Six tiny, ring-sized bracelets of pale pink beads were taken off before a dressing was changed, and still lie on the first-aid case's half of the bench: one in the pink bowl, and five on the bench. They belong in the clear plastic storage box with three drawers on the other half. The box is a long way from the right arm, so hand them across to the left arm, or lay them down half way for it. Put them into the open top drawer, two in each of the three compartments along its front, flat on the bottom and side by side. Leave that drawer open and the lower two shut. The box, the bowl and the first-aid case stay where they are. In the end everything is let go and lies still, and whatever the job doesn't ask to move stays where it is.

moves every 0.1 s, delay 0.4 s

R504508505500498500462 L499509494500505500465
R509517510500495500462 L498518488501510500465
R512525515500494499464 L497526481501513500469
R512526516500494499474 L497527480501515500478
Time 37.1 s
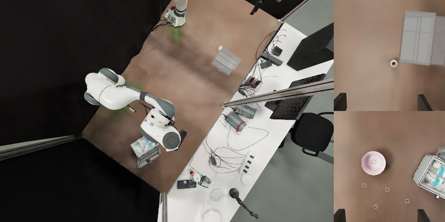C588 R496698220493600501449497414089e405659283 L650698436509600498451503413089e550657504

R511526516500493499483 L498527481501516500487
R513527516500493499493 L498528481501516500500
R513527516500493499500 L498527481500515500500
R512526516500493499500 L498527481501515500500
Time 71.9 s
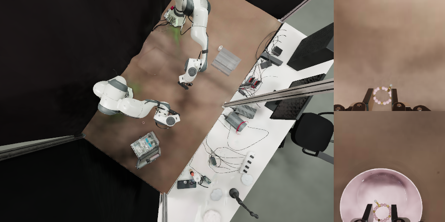C588 R503805233499600500588500452025e417667270 L547810332500600500419500559026e549705445

hold
hold
hold
hold
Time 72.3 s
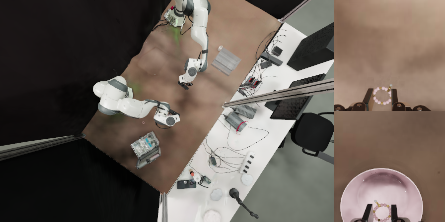C588 R503805233500600500588500452025e417667270 L547810332500600500419500559026e549704446

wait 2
R505500510 L509498506
R509500520 L517495511
R514500529 L526493516
R514501530 L526493518
R514501529 L525494519
R514502529 L525493518
R514503530 L525493518
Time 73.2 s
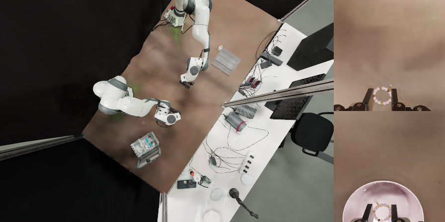C588 R506805241500600501588501452025e418667272 L554808336500600501419500559026e552701448

R515503529 L525493518
R516503529 L525494518500499500490
R516503529 L526493517
R515503529 L526493517
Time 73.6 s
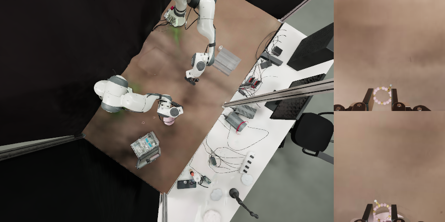C588 R512805254499600501588501452025e420668275 L565805344500600501419500559026e557693454

R515503529 L525493518
R515503529 L525493518
R515504529 L525493517
R515504529 L526493517
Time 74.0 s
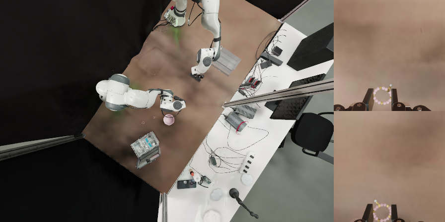C588 R518806267500600501588501452025e424669277 L576802351500600501419500558026e561688460

R516503529 L526493518
R516503530 L526493517499499501490
R515503530 L525493517
R515504529 L525494517
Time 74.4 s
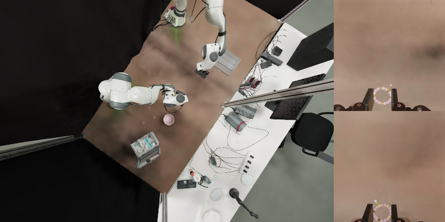C588 R523807280500600501588501452025e428671280 L588799359500600501419500558026e564683466

R515503529 L525494517
R516503529 L526494517
R516503529 L527495517
R516504529 L527497518
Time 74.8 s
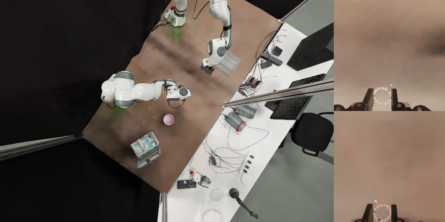C588 R529808294500600501588501452025e433674283 L599796368500600501418499557026e567680472

R516504529 L526498517
R516504530 L526498517500499500490
R516503530 L527499517
R515504529 L526500517
